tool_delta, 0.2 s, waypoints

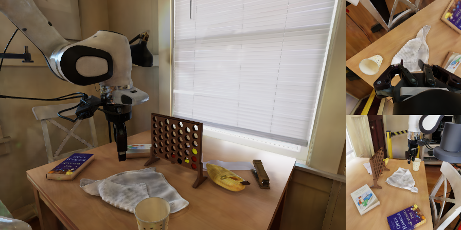R -158 262 549, -2 100 7, -34 -7 94, 55. Camera 446, 0 24 97, 100 -1 0

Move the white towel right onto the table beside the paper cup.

R482522536504500514501
